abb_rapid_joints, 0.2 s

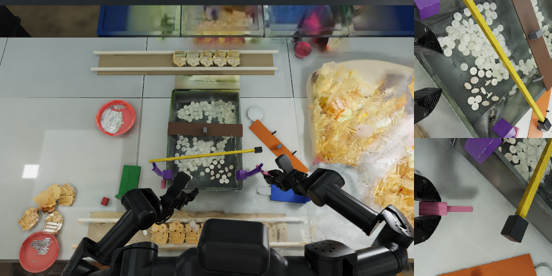R joints -28 -66 61 -108 -63 34 -1, 380 -229 60, 35 39 -85, 63 -77 -10, 20. L joints 10 46 -17 -140 60 67 26, 312 131 144, 47 -34 -82, -56 -83 3, 50. Camera 74 59 1389, 35 0 -94, 0 -100 0
T_ROB_R: MoveAbsJ [-28.1,-66.3,61.1,-108.4,-62.7,34.3,-1.3], vmax, fine, tool0;
T_ROB_R: g_MoveTo 19.7;
T_ROB_L: MoveAbsJ [9.6,45.5,-16.6,-140.4,60.5,66.6,26.4], vmax, fine, tool0;
T_ROB_L: g_MoveTo 49.5;

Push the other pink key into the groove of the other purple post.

T_ROB_R: MoveAbsJ [-27.5,-67.3,60.3,-107.0,-66.0,32.9,2.4], vmax, fine, tool0;
T_ROB_R: g_MoveTo 0.0;
T_ROB_L: MoveAbsJ [2.8,45.4,-22.5,-139.4,57.9,68.1,22.1], vmax, fine, tool0;
T_ROB_L: g_MoveTo 49.9;
